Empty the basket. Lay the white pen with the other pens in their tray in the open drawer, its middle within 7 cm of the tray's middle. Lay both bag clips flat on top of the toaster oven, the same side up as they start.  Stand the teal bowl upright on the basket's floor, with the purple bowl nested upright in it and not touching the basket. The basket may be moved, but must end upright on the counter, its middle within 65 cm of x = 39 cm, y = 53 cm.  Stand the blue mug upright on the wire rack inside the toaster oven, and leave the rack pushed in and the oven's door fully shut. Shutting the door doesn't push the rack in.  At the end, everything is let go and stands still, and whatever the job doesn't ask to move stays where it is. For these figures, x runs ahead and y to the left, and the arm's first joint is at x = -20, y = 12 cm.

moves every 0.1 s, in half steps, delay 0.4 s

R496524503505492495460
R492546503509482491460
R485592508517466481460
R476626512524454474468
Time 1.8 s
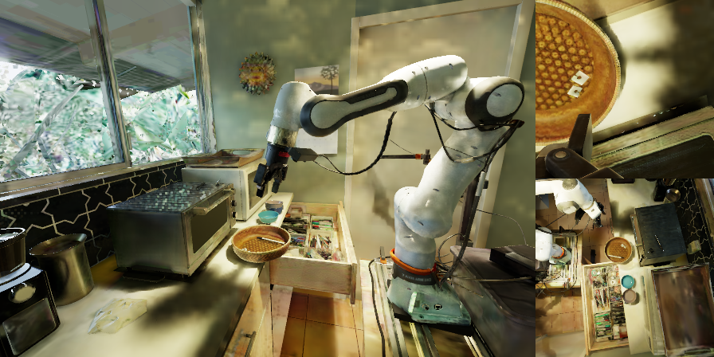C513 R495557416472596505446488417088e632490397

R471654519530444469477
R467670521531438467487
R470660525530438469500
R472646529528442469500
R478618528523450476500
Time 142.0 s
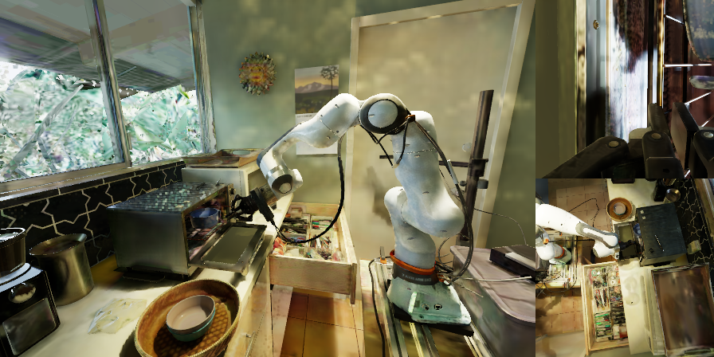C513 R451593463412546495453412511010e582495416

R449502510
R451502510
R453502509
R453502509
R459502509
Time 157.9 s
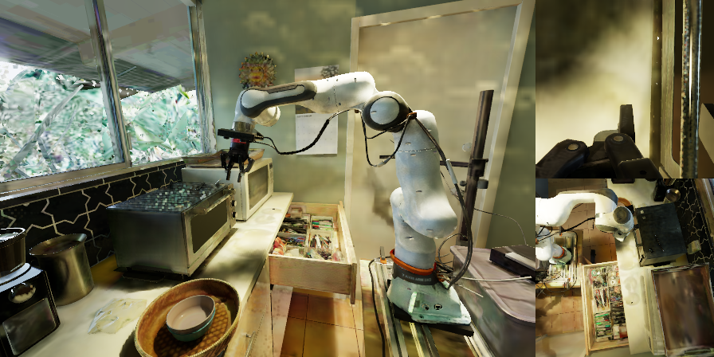C513 R463551455478595479404483523043e587493419

hold
hold
hold
hold
hold
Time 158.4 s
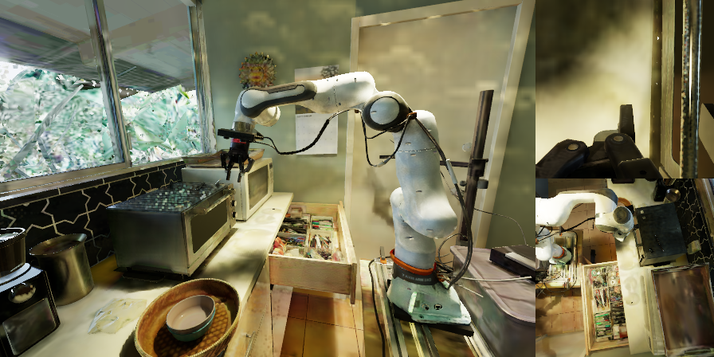C513 R463551455478595479404483523043e587493419

hold
hold
hold
hold
hold
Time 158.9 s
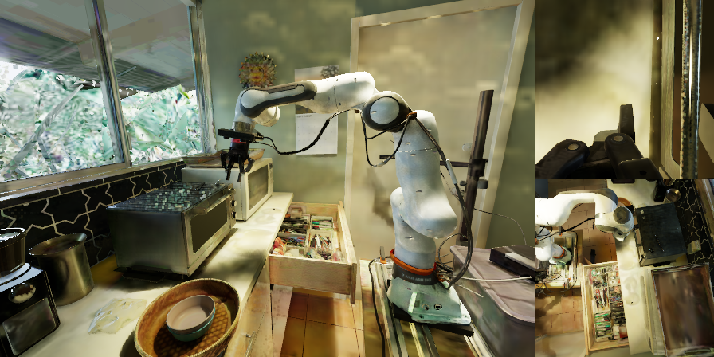C513 R463551455478595479404483523043e587493419

done
